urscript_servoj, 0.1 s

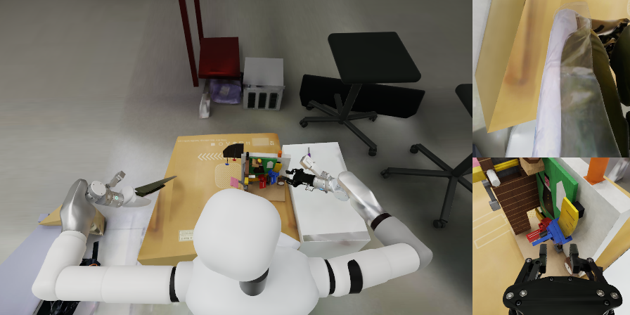R joints 36 66 -58 -88 -30 -34 5, 491 -205 144, 51 75 -43, 82 -57 -2, 29. L joints -38 85 55 -82 -31 0 -66, 384 417 113, 19 -48 -86, 19 -84 51, 70. Camera -160 33 1250, 56 -1 -83, -4 -100 -1
servoj([0.6355, 1.1475, -1.0073, -1.5419, -0.5180, -0.5991, 0.0808]) # right
rq_move(151) # right
servoj([-0.6558, 1.4779, 0.9519, -1.4320, -0.5474, 0.0067, -1.1524]) # left
rq_move(0) # left

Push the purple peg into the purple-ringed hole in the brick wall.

servoj([0.5965, 1.2004, -0.9987, -1.5837, -0.4587, -0.4711, 0.0831]) # right
rq_move(148) # right
